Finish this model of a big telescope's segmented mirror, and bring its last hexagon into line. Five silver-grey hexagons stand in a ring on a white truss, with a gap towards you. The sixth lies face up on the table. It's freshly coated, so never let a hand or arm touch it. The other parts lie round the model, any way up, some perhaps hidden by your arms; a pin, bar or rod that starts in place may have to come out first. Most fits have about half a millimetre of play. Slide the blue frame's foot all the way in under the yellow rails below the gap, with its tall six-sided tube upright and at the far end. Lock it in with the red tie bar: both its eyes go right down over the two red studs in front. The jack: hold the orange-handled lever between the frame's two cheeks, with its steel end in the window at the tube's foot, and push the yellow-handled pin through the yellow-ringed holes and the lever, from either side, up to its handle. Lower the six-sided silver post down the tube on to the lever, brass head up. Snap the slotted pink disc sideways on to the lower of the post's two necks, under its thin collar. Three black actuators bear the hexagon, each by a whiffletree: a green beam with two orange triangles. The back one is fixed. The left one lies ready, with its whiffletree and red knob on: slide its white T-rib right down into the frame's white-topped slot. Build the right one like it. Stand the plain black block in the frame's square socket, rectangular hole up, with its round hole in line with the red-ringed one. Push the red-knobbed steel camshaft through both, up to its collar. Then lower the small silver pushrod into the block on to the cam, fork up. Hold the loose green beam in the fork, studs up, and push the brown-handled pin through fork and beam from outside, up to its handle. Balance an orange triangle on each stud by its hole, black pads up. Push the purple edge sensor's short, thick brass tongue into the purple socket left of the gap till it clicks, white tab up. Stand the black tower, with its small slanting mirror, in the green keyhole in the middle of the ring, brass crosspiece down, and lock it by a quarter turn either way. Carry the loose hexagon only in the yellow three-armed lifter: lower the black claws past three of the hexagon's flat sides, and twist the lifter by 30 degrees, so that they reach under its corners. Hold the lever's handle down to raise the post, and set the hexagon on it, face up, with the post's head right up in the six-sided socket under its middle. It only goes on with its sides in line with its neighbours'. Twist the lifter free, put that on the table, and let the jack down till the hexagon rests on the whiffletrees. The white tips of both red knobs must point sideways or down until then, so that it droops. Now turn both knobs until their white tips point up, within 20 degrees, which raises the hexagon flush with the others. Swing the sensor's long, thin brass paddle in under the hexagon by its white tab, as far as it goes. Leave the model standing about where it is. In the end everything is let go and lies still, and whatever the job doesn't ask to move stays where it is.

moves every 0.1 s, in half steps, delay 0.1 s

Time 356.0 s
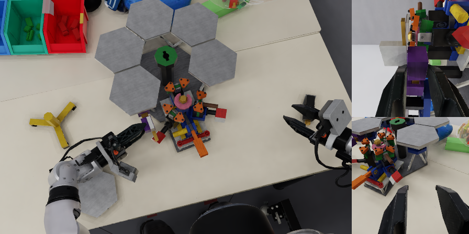C572 R563685312426536557564510576030e601678241 L484700309580495560504600502020e449681243

L495498511
L497498514
L497498512
L497498512
L500500500500500500490
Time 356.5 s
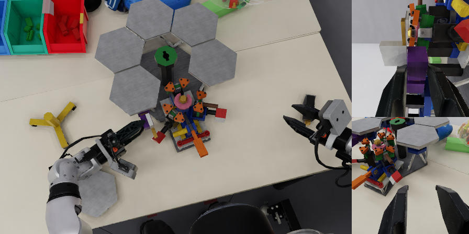C572 R563685312426536557564510576030e601678241 L484700311580495559505600501020e450681245

L500500500
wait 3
L498500501
L497500503500498502490
L497498505
L498498508
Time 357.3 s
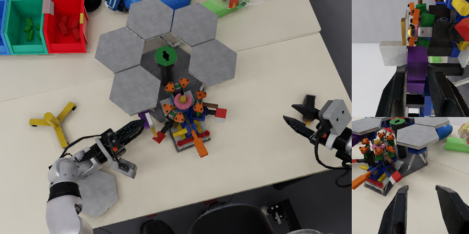C572 R563685312426536557564510576030e601678241 L484700311580495560505600501020e450681245

L496498507
L499498506
L499500506
L499500506
L499500506
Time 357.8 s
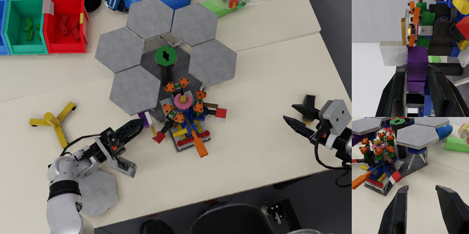C572 R563685312426536557564510576030e601678241 L484700311580495559506600500020e451680246

L499498506
L499498506
L499500506
L499498506
L499498506
R508516502500516498512 L499500506503498503514
R516534504499530498512 L499500506503498503506
R520546503497540497507 L482500489501500502500
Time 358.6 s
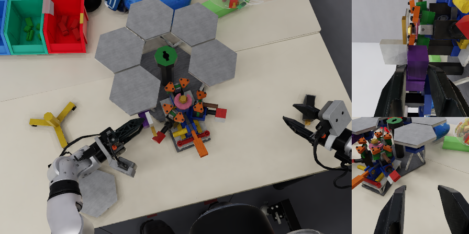C572 R565688312432536564571509570041e600681240 L482700313578496562504600502028e450680245

R522548503497540497500 L473500469497504497500
R524552504497540497500 L461496458491500494500
R526558504497540495500 L458494453488496489500
R532562506495540495500 L461482449483492477500
R535564507495542495500 L465468450481488469500
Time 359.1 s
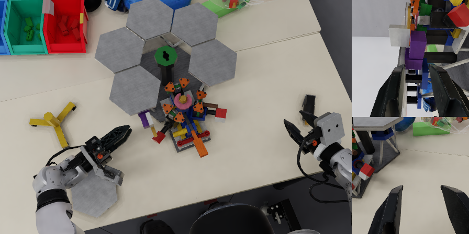C572 R572699313456539581589510544041e596690234 L473700305577496564508600496026e447677240

R539566508495542495500 L473464460478484464500
R539566508498540493500 L481464469478484462500
R541566510498540493500 L487474478476486461500
R545568511497540495500 L486486482474484463500
R529546507497526495500 L492494490481490475500
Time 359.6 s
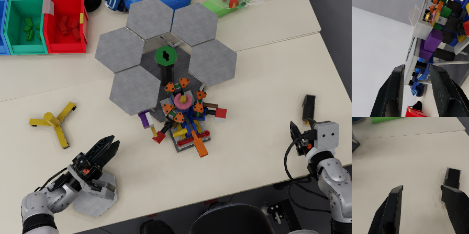C572 R582714313485542589599508512041e590698230 L468694298566491574533593482026e444673230

R532546506497524495500 L490496489481488477500
R535552507499528496500 L487498486477486478500
R528546505499524498500 L488498489480488481500
R525542506499520496500 L489498487476488480500
R529542507499522496500 L487498485473484477500
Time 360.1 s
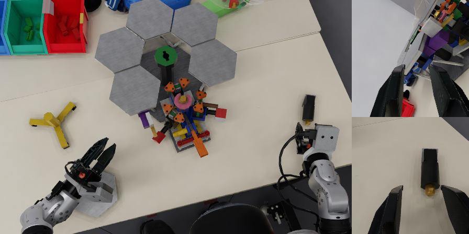C572 R591725314506544589599506491041e585702230 L466692295557494582549583472026e443667224

R519532505499516498500 L482492481467480474500
R506514501500506498500 L484490482466482471500
R496502501 L482488479466482471500
R492500500 L480486479466480469500
R490502500 L483484477468480470500
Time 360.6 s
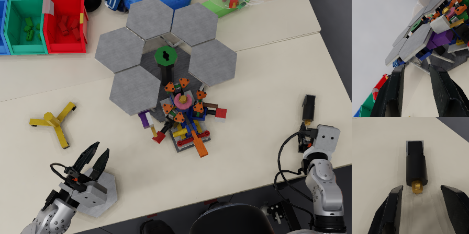C572 R594728314512545589599505485041e584704230 L462689292546503589565567464026e444658218

R490500500 L484488480472484473500
R492498500 L486492482477486478500
R496498501 L490498489485492486500
L492500490488492489500
L493502488488492489500
